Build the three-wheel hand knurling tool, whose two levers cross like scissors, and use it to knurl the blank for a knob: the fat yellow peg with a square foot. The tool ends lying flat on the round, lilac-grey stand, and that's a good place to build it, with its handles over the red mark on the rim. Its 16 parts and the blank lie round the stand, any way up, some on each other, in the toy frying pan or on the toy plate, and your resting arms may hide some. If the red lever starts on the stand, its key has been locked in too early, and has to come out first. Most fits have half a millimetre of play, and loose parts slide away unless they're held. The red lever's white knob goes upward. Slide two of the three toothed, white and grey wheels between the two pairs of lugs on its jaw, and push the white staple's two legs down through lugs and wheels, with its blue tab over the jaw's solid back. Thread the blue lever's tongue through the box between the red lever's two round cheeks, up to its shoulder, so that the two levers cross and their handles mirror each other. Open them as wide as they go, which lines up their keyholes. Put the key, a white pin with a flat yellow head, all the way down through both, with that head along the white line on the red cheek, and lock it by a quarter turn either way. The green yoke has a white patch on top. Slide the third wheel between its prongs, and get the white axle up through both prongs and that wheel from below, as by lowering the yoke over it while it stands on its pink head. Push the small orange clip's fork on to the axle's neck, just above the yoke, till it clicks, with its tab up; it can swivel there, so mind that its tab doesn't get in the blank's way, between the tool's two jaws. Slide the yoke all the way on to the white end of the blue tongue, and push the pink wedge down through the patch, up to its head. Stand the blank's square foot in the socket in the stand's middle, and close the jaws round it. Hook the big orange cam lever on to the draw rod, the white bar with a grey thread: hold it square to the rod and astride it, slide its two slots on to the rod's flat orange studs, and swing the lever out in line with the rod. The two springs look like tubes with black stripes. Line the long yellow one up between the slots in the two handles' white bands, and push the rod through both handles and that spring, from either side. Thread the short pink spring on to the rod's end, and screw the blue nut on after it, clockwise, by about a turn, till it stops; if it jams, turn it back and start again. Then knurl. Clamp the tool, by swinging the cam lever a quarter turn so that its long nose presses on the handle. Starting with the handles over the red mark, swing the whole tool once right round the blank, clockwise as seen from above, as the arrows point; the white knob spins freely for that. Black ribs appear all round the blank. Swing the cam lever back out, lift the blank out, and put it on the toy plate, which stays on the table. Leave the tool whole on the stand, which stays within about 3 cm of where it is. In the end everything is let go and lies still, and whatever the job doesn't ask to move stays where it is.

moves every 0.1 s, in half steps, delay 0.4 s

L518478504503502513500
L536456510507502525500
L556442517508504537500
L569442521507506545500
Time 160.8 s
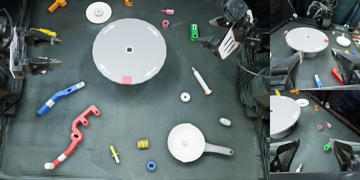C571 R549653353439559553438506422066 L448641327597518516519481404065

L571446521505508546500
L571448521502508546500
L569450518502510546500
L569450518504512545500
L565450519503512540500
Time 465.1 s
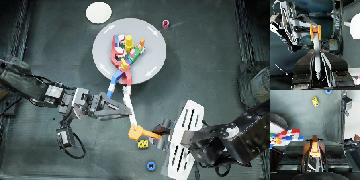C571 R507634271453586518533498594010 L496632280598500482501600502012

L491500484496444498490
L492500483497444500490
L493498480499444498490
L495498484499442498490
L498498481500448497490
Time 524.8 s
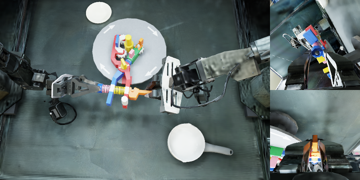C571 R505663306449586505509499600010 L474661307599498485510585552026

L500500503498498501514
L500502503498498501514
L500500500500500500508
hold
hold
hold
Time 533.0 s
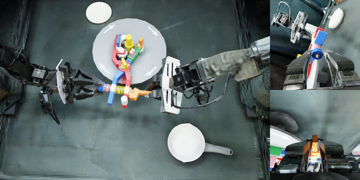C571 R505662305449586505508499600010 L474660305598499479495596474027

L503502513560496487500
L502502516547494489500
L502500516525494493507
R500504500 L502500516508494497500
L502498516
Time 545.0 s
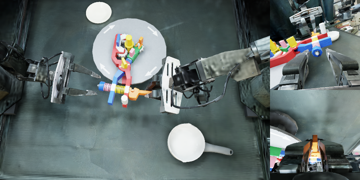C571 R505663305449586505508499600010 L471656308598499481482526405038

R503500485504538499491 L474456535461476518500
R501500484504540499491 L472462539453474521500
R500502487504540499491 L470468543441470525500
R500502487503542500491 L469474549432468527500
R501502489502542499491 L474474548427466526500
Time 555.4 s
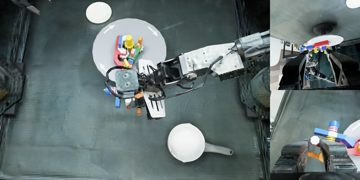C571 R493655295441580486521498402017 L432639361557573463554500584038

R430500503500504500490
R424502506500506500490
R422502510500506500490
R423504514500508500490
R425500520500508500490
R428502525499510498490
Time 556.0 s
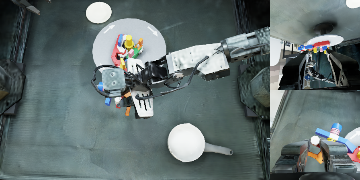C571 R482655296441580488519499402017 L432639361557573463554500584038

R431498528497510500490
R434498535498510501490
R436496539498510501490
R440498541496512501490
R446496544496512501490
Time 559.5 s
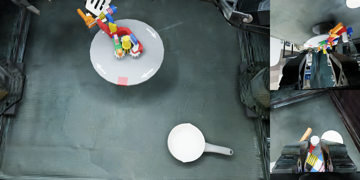C571 R460656377443579521466500406017 L432639361557573463554500584038

R531494524497508500490
R525494519497508500490
R521492517498506501490
R520494513497506500490
R520494513499506498490
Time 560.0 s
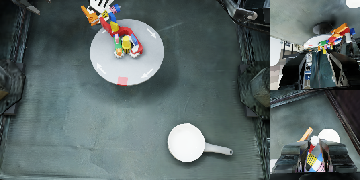C571 R463656379443579522464500407017 L432639361557573463554500584038

R518494514
R514494512
R509494508
R505494504
R502494503
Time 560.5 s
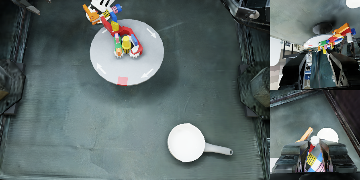C571 R464656381444580522463500407017 L432639361557573463554500584038

R501494502
R500496500
R498494501
hold
hold
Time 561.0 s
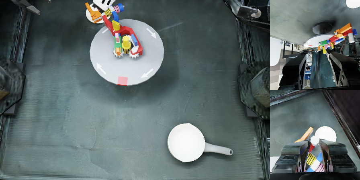C571 R465656381445580523461500408017 L432639361557573463554500584038

R497496500
R497496500
hold
R497496500
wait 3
R521498511500504503490
R545498523500508503490
R570500532500510500490
R580506535499512498490
R583508530499512498490
R587512524500510497490
R588510516500510497490
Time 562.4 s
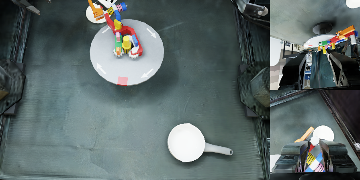C571 R470654383444579524459499409017 L432639361557573463554500584038

R589514508500510497490
R588514500500508497490
R588514496500508497490
R586518487498506497490
R585518483498506497490
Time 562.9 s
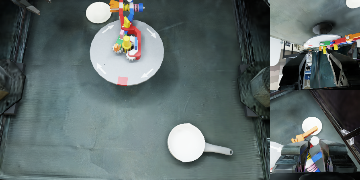C571 R489653388446579529451499413017 L432639361557573463554500584038

R581518474498506497490
R581518471498506497490
R578518463
R574520458
R569522452
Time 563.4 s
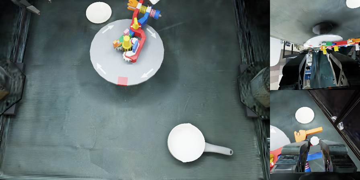C571 R506653385448579532447500415017 L432639361557573463554500584038

R565526447496500498490
R561526441496498498490
R555524437496496498490
R549524432496492495490
R545526428496490495490
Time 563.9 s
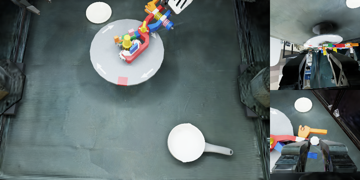C571 R522652376448578533446500416017 L432639361557573463554500584038

R540530424495486494490
R536530422495484494490
R528532418496480491490
R524534416497478490490
R517536414497474490490
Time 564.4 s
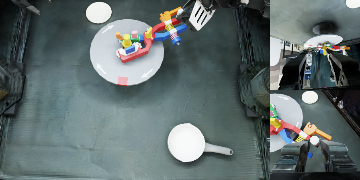C571 R532651362444577530452499412017 L432639361557573463554500584038

R513538412497472490490
R506538412497470490490
R500538412497470487490
R493538412497468487490
R488540411497466487490
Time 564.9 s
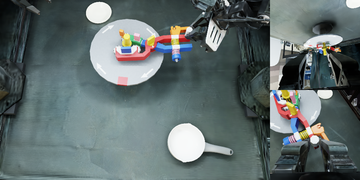C571 R536650344439576521466499406017 L432639362557573463554500584038

R484542414499466486490
R480542415500466487490
R471540416502466486490
R464540417502468486490
R456536420502470486490
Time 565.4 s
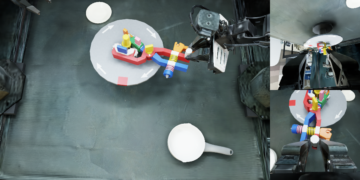C571 R534650327435576507487498401017 L432639362557573463554500584038

R450536422501472489490
R445536429501476489490
R442536431503478490490
R437534437504480489490
R432534441504482489490
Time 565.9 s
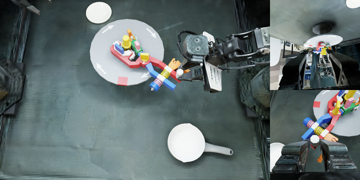C571 R526650311436577495506498400017 L432639362557573463554500584038

R429534446503486490490
R428534452504488492490
R424534460505490494490
R420532465505490494490
R417532473505490494490
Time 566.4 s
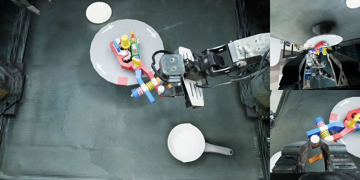C571 R512651300438577488516497401017 L432639362557573463554500584038

R421532480505492494490
R446530486506494495490
R454528492508494494490
R455530497508494494490
R456530498508494497490
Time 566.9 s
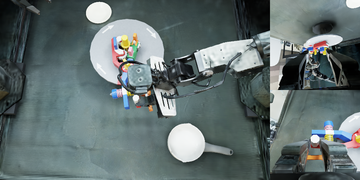C571 R495651295439578486517496402017 L432639362557573463554500584038

R463528501508494497490
R475528497508494497490
R478526497508492497490
R479524499508492497490
R477526500509492496490
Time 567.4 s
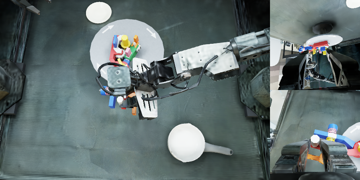C571 R487652294439578486516495401017 L432639362557573463554500584038

R479528499509494496490
R477526500510492497490
R479526499509492498490
R484524499509492498490
R492524499508492497490
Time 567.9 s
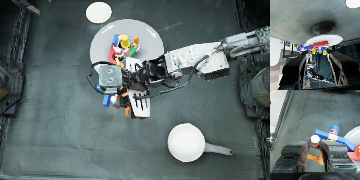C571 R483652295440578487515495401017 L432639362557573463554500584038

R493526498509492496490
R495526496510492497490
R495526496509492498490
R497522500508494497490
R499516498505496496490
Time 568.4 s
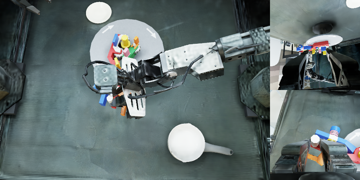C571 R481652295439578487515495401017 L432639362557573463554500584038

R502510499
R503508500
R503506500
hold
R503504500
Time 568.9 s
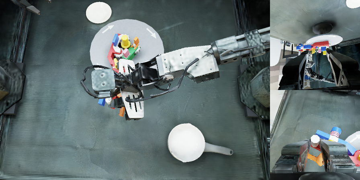C571 R480654295440579488518499402017 L432639362557573463554500584038

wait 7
R500502497500500500516
R502500499500500500516
R500500500498500501512
hold
hold
hold
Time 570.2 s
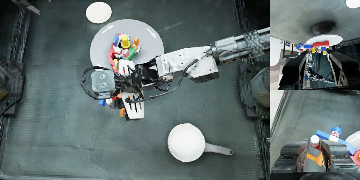C571 R480655295441580488519500402030 L432639362557573463554500584038

hold
R514482502
R524466505
R525456506
R522460506
R517466499508492497500 L530496490498524504494
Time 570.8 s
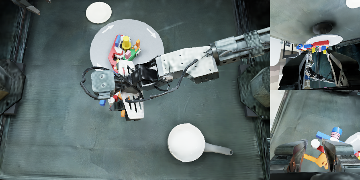C571 R481655295441579488519499402031 L432639362557573463554500584038

R514470495515484493500 L561492481495548506494
R507468487521476491495 L598492467494570509500
R504468482523472490495 L618492460499580508500
R504470472531460484500 L624492458505578506500
R503474468539452478500 L624494458506574505500
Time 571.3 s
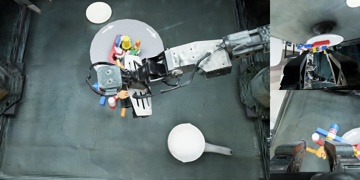C571 R485649296443582489523502403031 L436639361551574456563502577033

R503480465544446472500 L621496460511566501500
R502484463547444469500 L615498460512560499500
R503492465548444464500 L610502459515554496500
R501494469545444460500 L605504460516548495500
R504506472544446456500 L594510461515542493500
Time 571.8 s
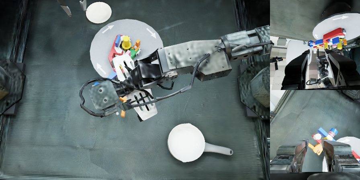C571 R486642292457590495553521418027 L463638354516577438595506532033

R506514478544448452500 L585512460514538492500
R509538488538458448500 L563514464511528494500
R512552496534466446500 L548516468508520497500
R511552504524480459500 L527506482505512496500
R510544507515490471500 L511496489503506498500
